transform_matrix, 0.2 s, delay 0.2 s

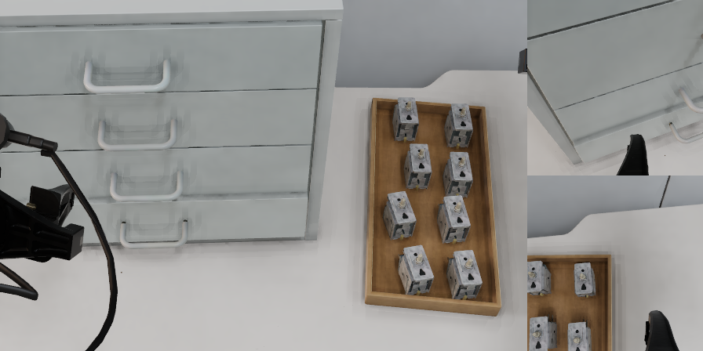R 541 -321 200, 62 -7 -78, -11 -99 0, 41. L 389 178 227, 76 -25 -60, -30 -95 1, 59. Camera -1 -3 765, 60 -1 -80, -1 -100 1
right matrix: 0.776 -0.106 0.622 0.541 -0.083 -0.994 -0.066 -0.321 0.626 0.000 -0.780 0.200; gripper: 0.041
left matrix: 0.578 -0.303 0.758 0.389 -0.175 -0.953 -0.247 0.178 0.797 0.010 -0.604 0.227; gripper: 0.059

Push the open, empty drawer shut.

done
